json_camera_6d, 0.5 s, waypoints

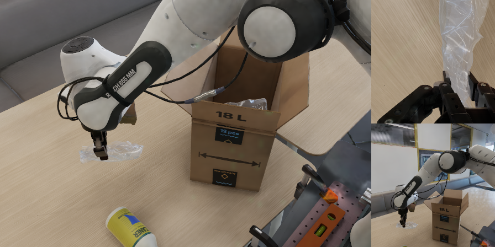R -225 80 986, 0 71 70, 18 69 -70, 22. Camera 877, 0 -71 -71
{"arm": {"position": [-0.225, 0.080, 0.986], "rotation": [0.983, -0.131, 0.126, 0.182, 0.692, -0.699], "gripper": 0.022}}

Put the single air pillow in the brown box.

{"arm": {"position": [-0.220, 0.017, 0.914], "rotation": [0.989, -0.111, 0.093, 0.144, 0.688, -0.711], "gripper": 0.000}}
